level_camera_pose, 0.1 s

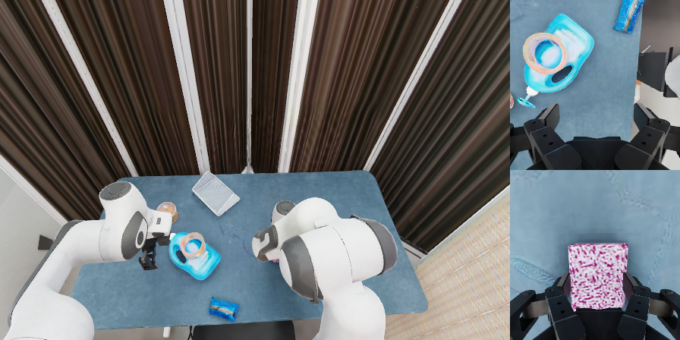R 91 1080 478, -1 100 1, 100 1 -7, 60. L -328 816 348, 1 100 -4, 6 -4 -100, 85. Camera 1115, -1 76 65, 100 1 0
R523770370499600501600501493060 L418704337501600496506496400085

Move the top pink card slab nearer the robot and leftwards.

R516763352499600500600500493047
